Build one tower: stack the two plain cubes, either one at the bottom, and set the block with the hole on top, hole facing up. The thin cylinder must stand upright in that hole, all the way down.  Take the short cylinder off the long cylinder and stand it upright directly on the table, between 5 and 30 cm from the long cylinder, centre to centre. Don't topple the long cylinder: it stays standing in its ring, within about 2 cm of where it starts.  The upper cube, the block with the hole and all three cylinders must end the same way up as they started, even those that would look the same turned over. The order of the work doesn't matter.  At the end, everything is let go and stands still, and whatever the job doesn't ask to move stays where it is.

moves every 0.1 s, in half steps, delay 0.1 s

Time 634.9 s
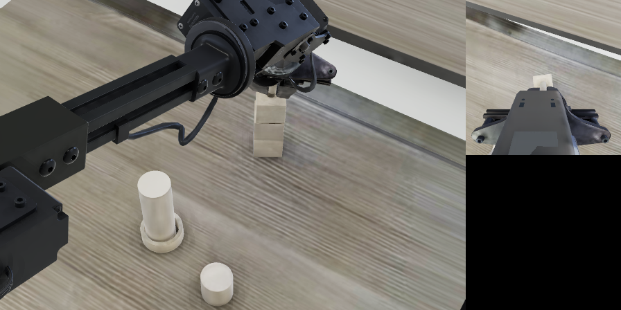C553 R509618360502587549402493516007

R500506502494502502493
R500504500494500500493
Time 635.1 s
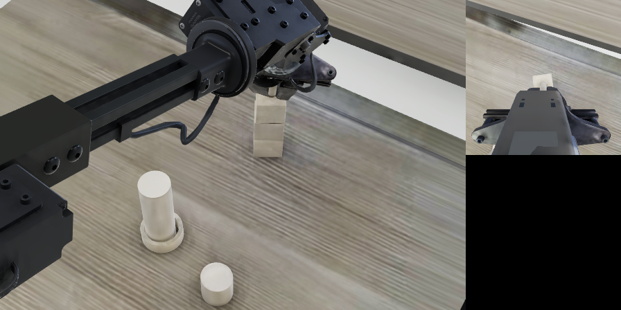C553 R509618360501588547402492517007

R500504500494498500493
R502500500494500500493
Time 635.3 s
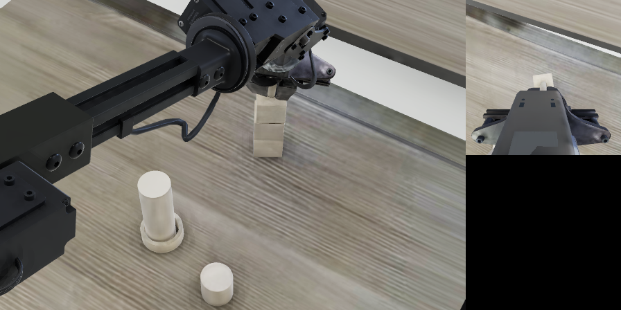C553 R509619360501589545402493517007

R500500500492500499493
R500502500490500501493
